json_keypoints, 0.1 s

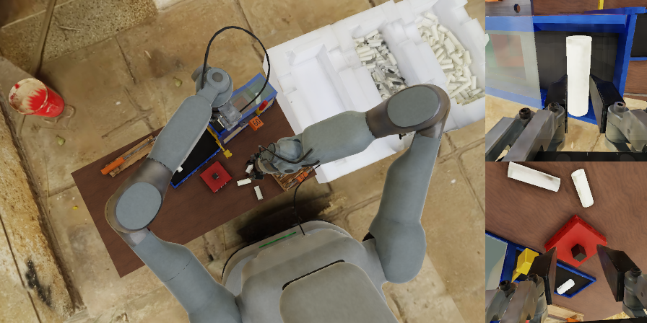R 335 10 321, 7 40 -92, -89 44 13, 39. L 537 32 420, -1 3 -100, -31 95 4, 19. Camera 275 58 1493, 8 -4 -100, -38 -92 0
{"right": {"points": [327.5, -37.5, 431.2, 361.6, -2.5, 317.7, 309.1, 23.1, 325.1]}, "left": {"points": [538.4, 28.1, 540.0, 531.3, 50.7, 420.7, 543.3, 13.7, 419.4]}}

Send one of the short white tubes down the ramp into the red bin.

{"right": {"points": [310.9, -34.3, 410.2, 346.0, -0.5, 295.9, 286.1, 22.1, 302.4]}, "left": {"points": [538.3, 28.1, 539.9, 534.3, 41.8, 420.4, 540.4, 22.7, 419.7]}}
